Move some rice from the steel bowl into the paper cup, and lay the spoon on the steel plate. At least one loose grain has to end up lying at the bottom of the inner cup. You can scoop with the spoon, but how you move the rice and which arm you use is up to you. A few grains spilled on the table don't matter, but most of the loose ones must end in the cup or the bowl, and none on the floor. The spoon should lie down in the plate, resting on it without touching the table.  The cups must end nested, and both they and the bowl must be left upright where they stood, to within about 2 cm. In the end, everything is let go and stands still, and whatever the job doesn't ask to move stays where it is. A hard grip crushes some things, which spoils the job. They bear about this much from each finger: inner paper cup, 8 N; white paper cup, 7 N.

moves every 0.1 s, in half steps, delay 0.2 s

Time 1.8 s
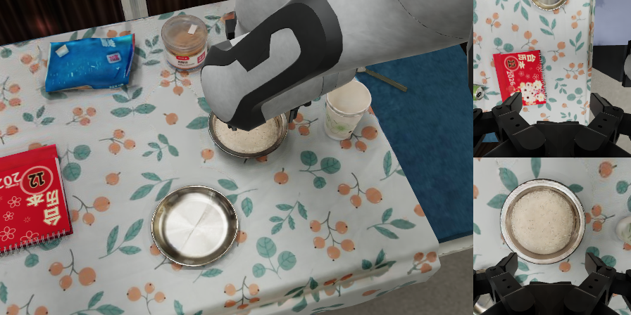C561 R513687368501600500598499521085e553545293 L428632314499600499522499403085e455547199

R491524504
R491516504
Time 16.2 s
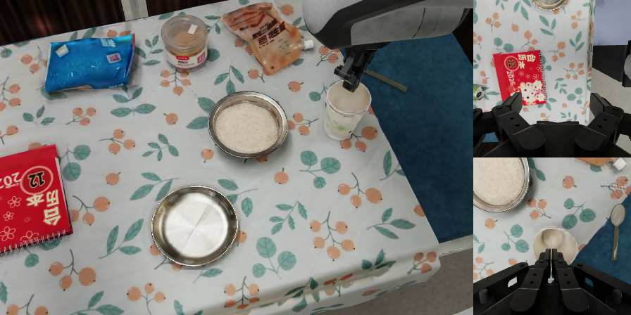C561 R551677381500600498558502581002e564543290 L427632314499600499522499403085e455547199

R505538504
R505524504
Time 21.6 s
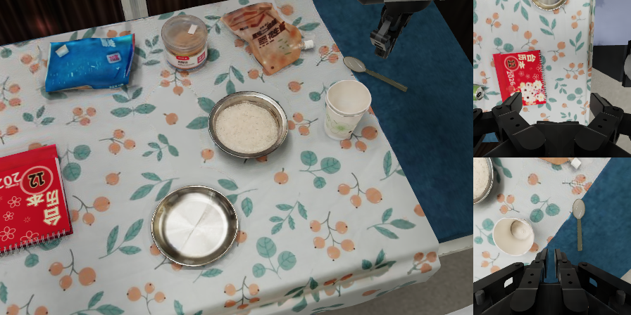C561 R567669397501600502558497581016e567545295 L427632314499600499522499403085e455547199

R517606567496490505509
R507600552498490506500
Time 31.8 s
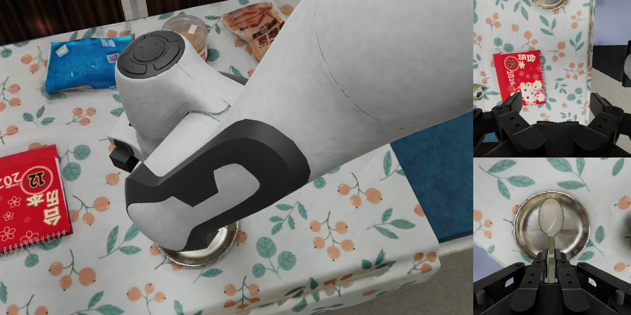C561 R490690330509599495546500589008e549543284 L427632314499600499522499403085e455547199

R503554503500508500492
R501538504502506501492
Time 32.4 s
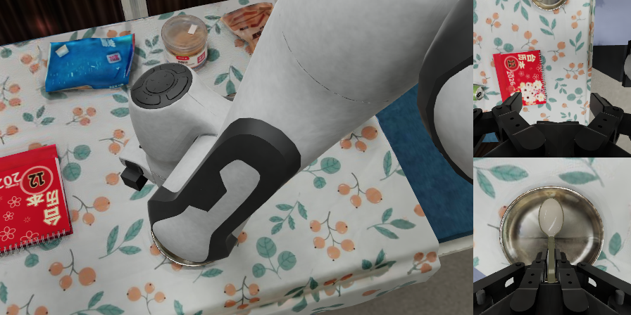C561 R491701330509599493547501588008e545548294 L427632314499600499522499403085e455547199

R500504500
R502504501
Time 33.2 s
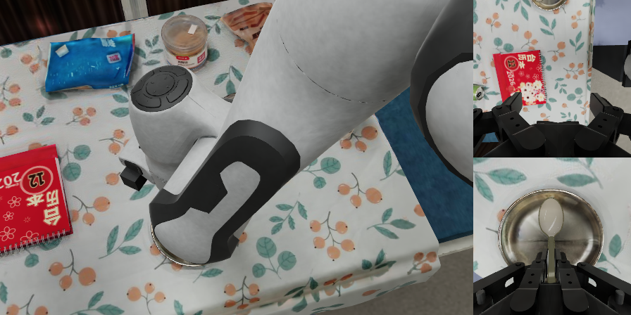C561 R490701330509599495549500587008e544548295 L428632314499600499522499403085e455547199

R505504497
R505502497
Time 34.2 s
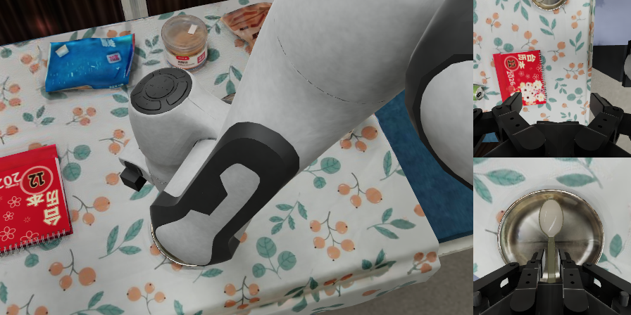C561 R490701330509599495549500587026e544548295 L428632314499600499522499403085e455547199

R505500497
R505500497
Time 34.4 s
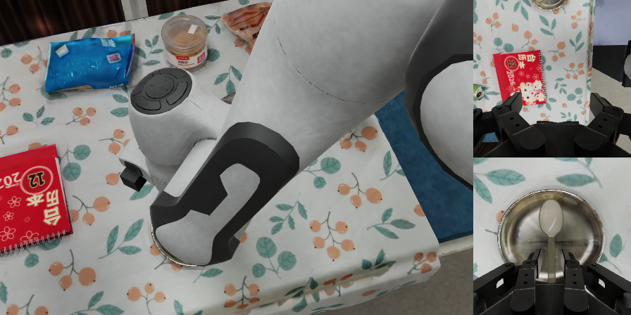C561 R490701330509599495549500587026e544548295 L428632314499600499522499403085e455547199

hold
hold
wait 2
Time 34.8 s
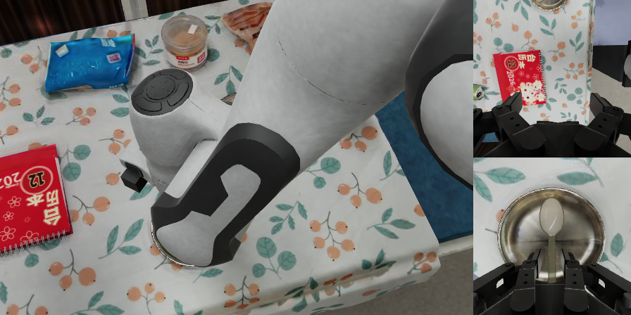C561 R490702330509599495549500587026e544548295 L428632314499600499522499403085e455547199

R501478502
R501460502
R501424502
R502392499501500502500
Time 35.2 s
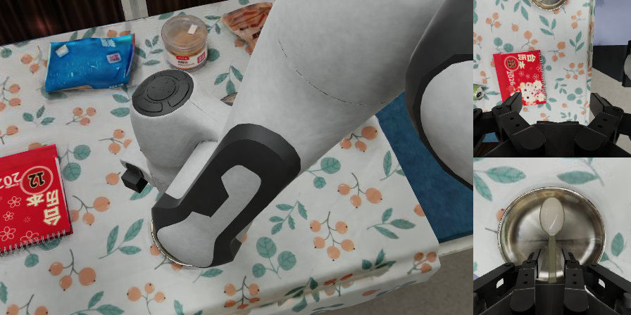C561 R490701330508600495549500587026e544548294 L428632314499600499522499403085e455547199

R505374495503498505508
R508368494504496507508
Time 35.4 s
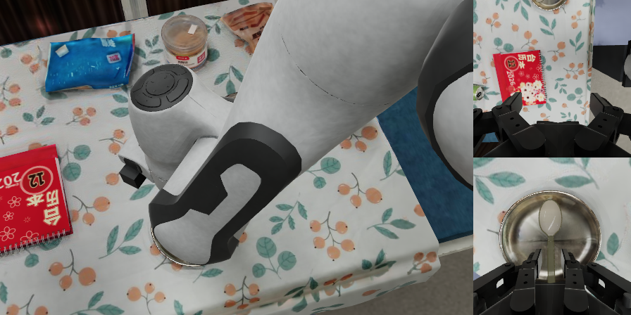C561 R489696331508600495551500586026e546546290 L428632314499600499522499403085e455547199

R515386490504496507515
R516404486504496509508
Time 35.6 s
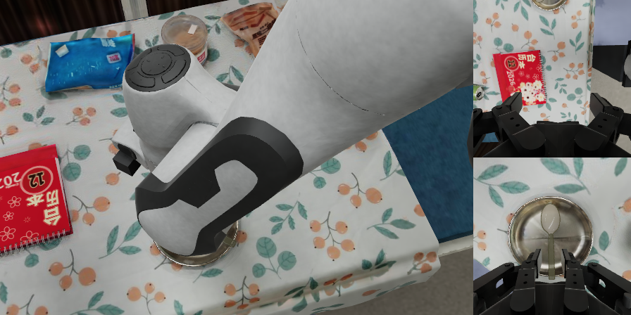C561 R488687332506600497551500586034e550543283 L428632314499600499522499403085e455547199

R515434483502496509515
R513454483500496508508
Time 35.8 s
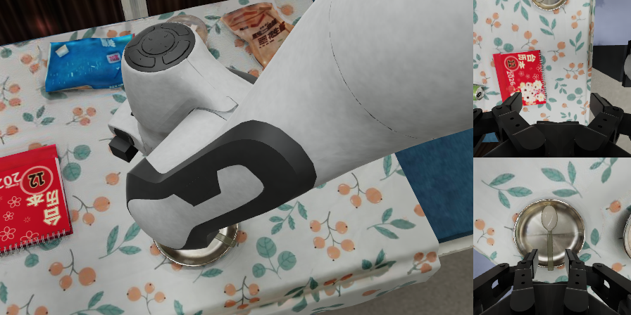C561 R489680332503600500550499586041e553541275 L428632314499600499522499403085e455547199

R510474480498496506508
R505486481495496503500
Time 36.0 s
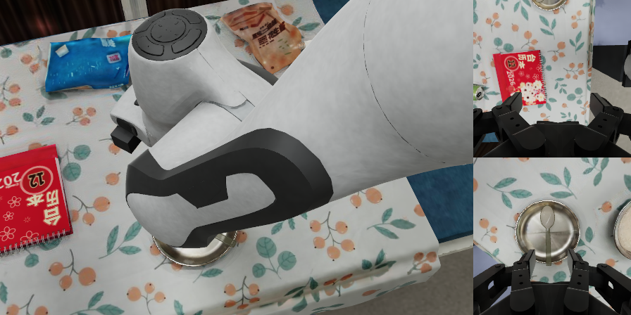C561 R490676333501600502550498586049e556540270 L428632314499600499522499403085e455547199

R501490482495496503500
R498492483495496503500
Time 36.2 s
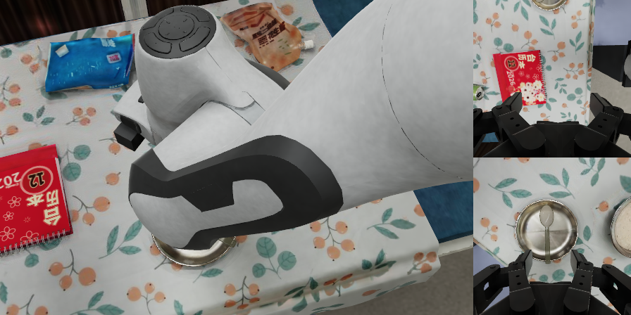C561 R491675332501600502550498586050e557539268 L428632314499600499522499403085e455547199

R496492482495496503500
R496492482495496503500
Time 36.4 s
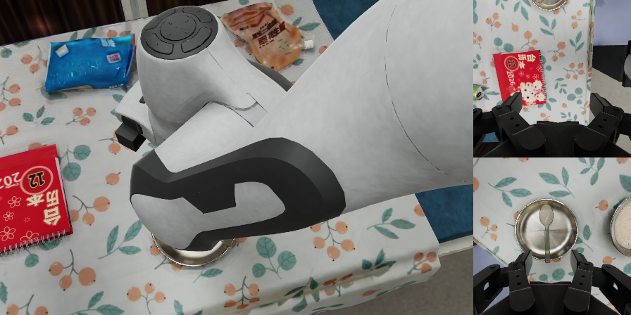C561 R490675332501600502550498586050e557539268 L428632314499600499522499403085e455547199

R496492482495496503500
R496492482495496503500
R496492482495496503500
R498492485
R501492488
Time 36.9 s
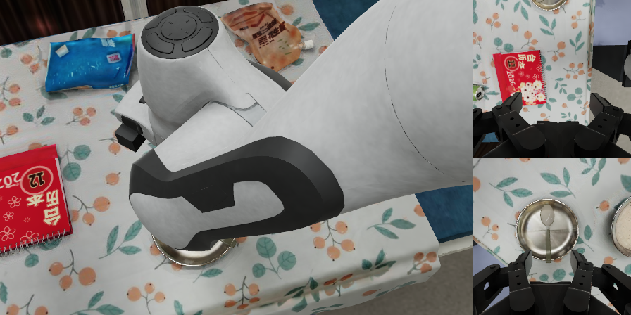C561 R490675332500600501550499587050e557539268 L428632314499600499522499403085e455547199

R504494493
R503496497
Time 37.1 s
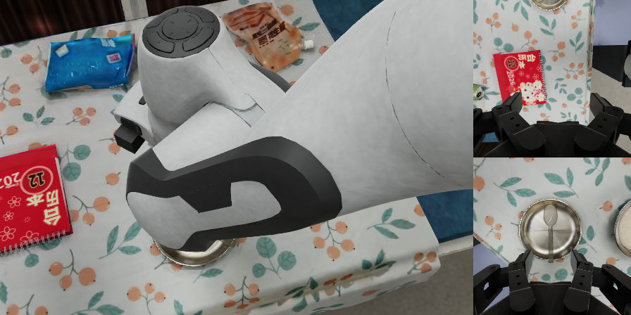C561 R490674330500600500549500587050e557539267 L428632314499600499522499403085e455547199

hold
hold
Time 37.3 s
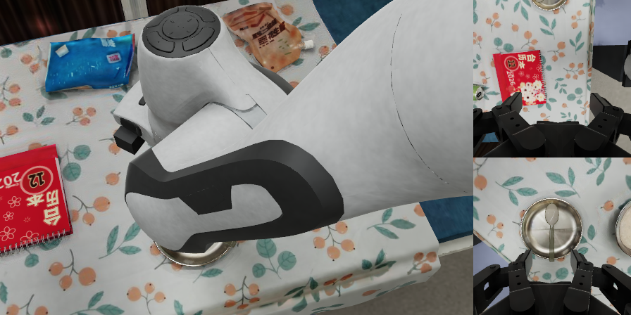C561 R490674330500600501549500587050e557539266 L428632314499600499522499403085e455547199

hold
hold
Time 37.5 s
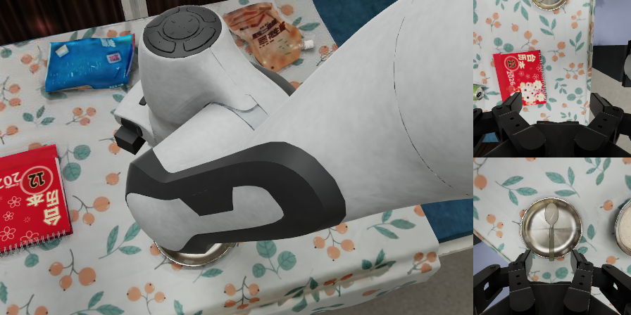C561 R490674330500600501549500587050e557539266 L428632314499600499522499403085e455547199

hold
hold
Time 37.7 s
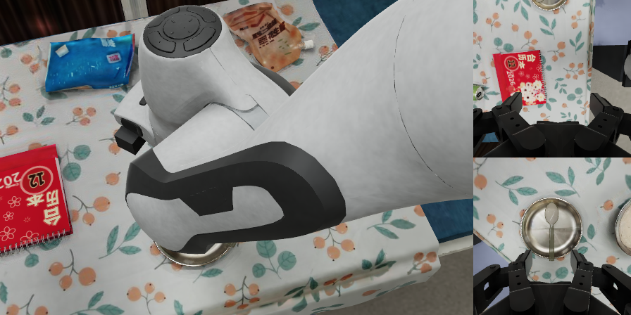C561 R490674330500600500549500587050e557539266 L428632314499600499522499403085e455547199

hold
hold
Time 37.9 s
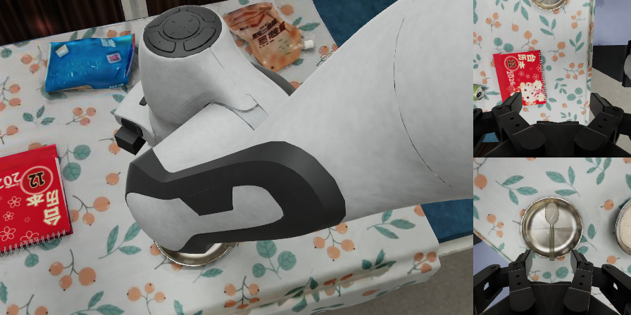C561 R490674330500600500549500587050e557539266 L428632314499600499522499403085e455547199

hold
hold
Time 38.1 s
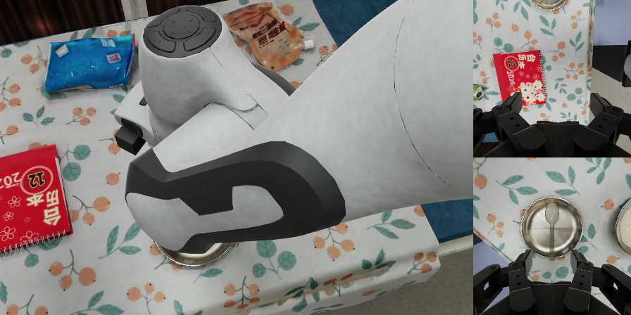C561 R490674330500600500549500587050e557539266 L428632314499600499522499403085e455547199

hold
hold
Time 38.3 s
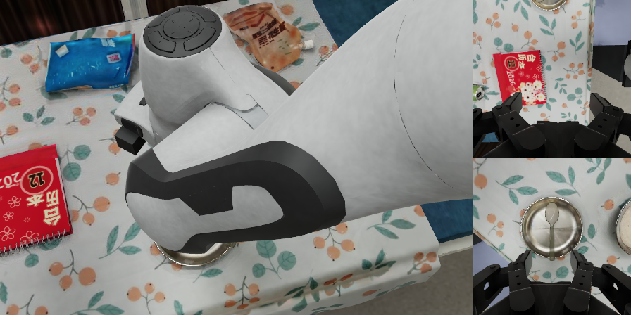C561 R490674330500600500549500587050e557539266 L428632314499600499522499403085e455547199

hold
hold
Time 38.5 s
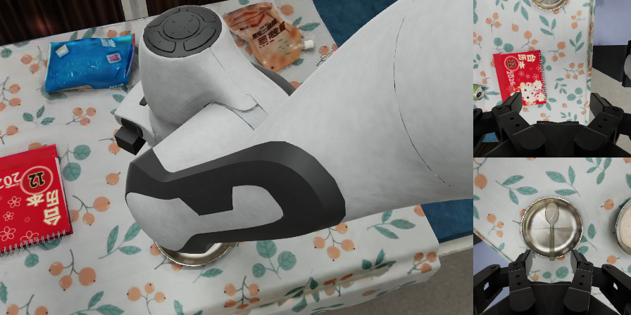C561 R490674330500600500549500587050e557539266 L428632314499600499522499403085e455547199

done
